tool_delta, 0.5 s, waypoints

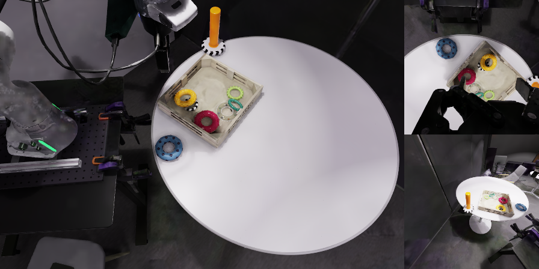R -99 505 486, -4 99 9, -6 -9 99, 88. Camera 826, 0 89 45, 100 0 0

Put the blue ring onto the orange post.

R497462559496513521500
